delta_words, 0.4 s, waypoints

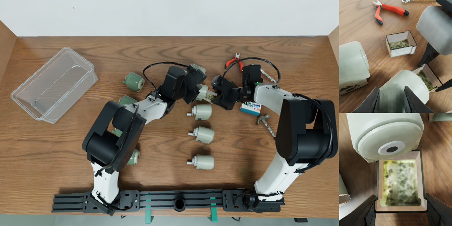R 191 766 356, -56 78 29, 48 2 88, 47. L 106 705 382, 70 52 50, 59 -2 -81, 25. Camera 795, -1 94 35, 100 1 0

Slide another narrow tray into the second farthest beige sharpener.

R left 10 up 3 near 8 tipnear 1 ccw 3 tipleft 2 close 11 L left 7 down 27 near 10 tipnear 3 tipleft 2 open 1
